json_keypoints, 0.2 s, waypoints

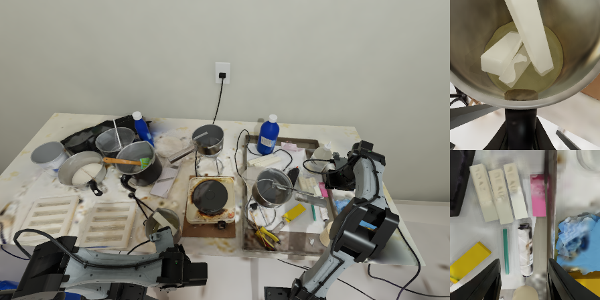R 377 -484 141, 20 -1 -98, -6 -100 0, 44. L 122 132 89, 56 26 -79, 44 -90 1, 18. Camera -65 -50 869, 64 1 -77, 4 -100 2
{"right": {"points": [353.1, -483.2, 258.8, 378.6, -452.1, 141.2, 374.6, -516.4, 141.1]}, "left": {"points": [54.7, 101.5, 184.1, 129.8, 115.5, 89.7, 113.4, 149.4, 89.2]}}

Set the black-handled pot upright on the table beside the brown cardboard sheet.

{"right": {"points": [353.5, -483.4, 258.4, 378.9, -452.0, 140.8, 374.6, -516.6, 140.5]}, "left": {"points": [50.8, 105.6, 179.4, 126.1, 110.2, 80.1, 95.5, 171.0, 83.0]}}
